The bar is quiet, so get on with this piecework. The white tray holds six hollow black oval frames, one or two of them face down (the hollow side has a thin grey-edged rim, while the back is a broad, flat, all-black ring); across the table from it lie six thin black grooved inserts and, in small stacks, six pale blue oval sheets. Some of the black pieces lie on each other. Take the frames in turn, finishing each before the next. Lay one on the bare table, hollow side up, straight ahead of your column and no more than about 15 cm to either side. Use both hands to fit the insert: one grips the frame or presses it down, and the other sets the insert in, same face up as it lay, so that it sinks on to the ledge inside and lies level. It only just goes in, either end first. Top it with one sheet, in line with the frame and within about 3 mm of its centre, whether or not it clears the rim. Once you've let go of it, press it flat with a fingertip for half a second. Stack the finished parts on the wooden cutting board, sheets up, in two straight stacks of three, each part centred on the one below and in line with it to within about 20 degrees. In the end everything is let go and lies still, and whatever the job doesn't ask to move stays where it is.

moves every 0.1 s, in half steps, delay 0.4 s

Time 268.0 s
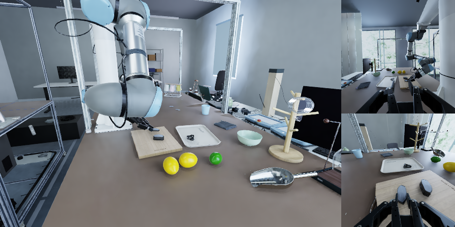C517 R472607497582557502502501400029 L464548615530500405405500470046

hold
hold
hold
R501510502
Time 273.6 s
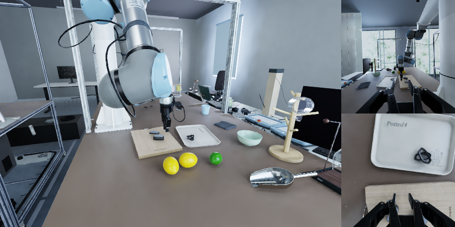C517 R497608494501600498533498406042 L464548615530500405405500470046

R631488469503454501500
R614486472503460501500
R592486475503468501500
R568488481503478501500
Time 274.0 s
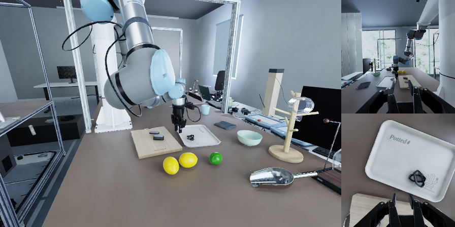C517 R518608490500600499557499418042 L464548615530500405405500470046

R544492488503486501500
R525496492500492500500
R514498496
R506500499
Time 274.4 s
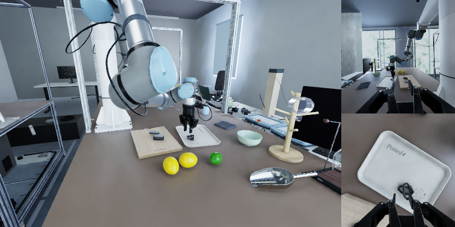C517 R531607487500600500569500428042 L464548615530500405405500470046

hold
hold
hold
hold
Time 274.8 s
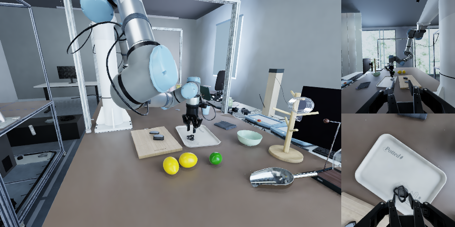C517 R534606486500600500571500430042 L464548615530500405405500470046

R503510501
R504520502
R504530502
R503534505
R500536504
R500534504
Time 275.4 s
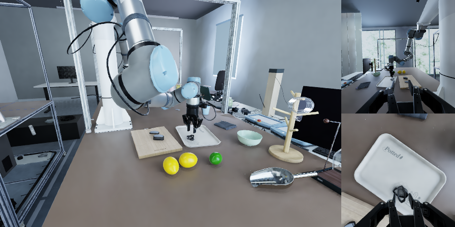C517 R535607486500600500571500430042 L464548615530500405405500470046

R499526505
R498522504
R498518504
R497514502
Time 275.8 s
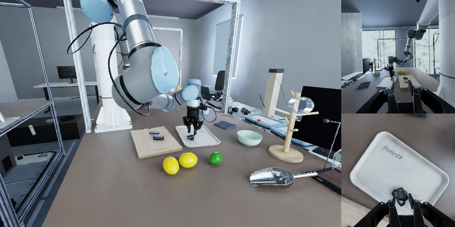C517 R535610486500600500571500430042 L464548615530500405405500470046

R497512502
R497508502
R497506502
R497504502501500502460
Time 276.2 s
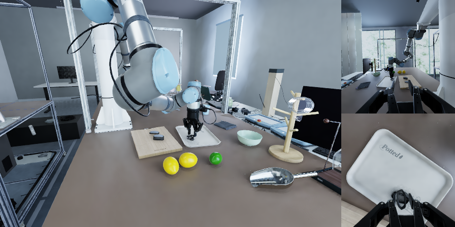C517 R536613487500600500571500430042 L464548615530500405405500470046

R497502502501500502460
R497502502501500502460
hold
R498500501500500500470
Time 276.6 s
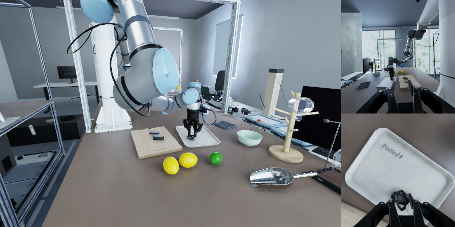C517 R535614487500600500571500430042 L464548615530500405405500470046

R500500500500500500470
R500488500500500500470
R498476501
R498464501
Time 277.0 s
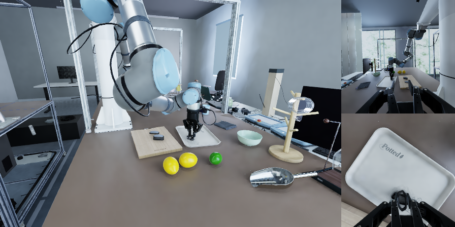C517 R535614487500600500571500430030 L464548615530500405405500470046

R500454500
R502460499
R502470499
R502480499
